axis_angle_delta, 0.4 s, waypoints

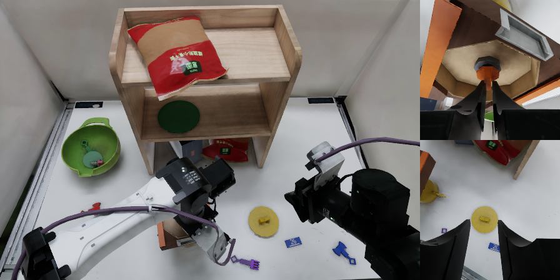R 236 -192 281, 74 45 -51, 52 -85 0, 35. L 226 66 169, 2 0 -100, -70 72 -1, 8. Camera 0 11 831, 56 -2 -83, -1 -100 2

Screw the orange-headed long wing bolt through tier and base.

right position: -0.1 0.0 -0.1; rotation: 0.95 -0.30 0.12 0.3; gripper: 3.6
left position: -0.1 -0.6 -0.3; rotation: -0.01 0.01 -1.00 28.9; gripper: 0.0
